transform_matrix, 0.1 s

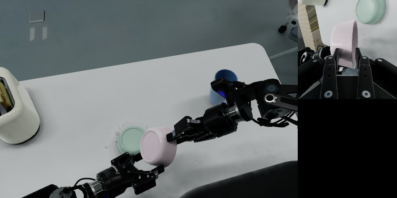R 317 -60 226, 6 76 -65, -9 -64 -76, 33. L 290 0 157, 32 -92 -24, 73 40 -56, 85. Camera 87 60 914, 46 -10 -88, -21 -98 0
right matrix: 0.994 -0.090 0.059 0.317 -0.103 -0.641 0.760 -0.060 -0.030 -0.762 -0.647 0.226; gripper: 0.033
left matrix: -0.609 0.727 0.317 0.290 0.001 0.401 -0.916 0.000 -0.793 -0.557 -0.245 0.157; gripper: 0.085

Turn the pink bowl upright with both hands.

right matrix: 0.987 -0.157 0.041 0.334 -0.126 -0.587 0.800 -0.053 -0.101 -0.794 -0.599 0.273
left matrix: -0.643 0.663 0.383 0.293 -0.252 0.289 -0.923 -0.014 -0.723 -0.690 -0.019 0.210; gripper: 0.081
